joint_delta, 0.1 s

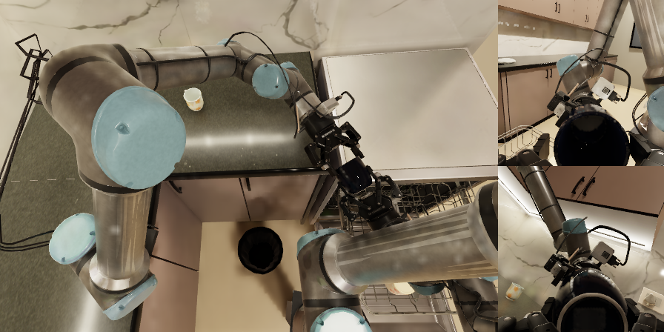R joints 11 -64 139 -43 -34 -57, 369 -275 1030, 60 74 29, 58 -66 48, 74. L joints -122 -123 -88 -104 23 -47, 383 -259 1038, -60 -75 -28, -79 60 8, 88. Camera 33 -155 1662, 40 21 -89, 33 -94 -7

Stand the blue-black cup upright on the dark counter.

R500500500500500500459 L497501494510498493501
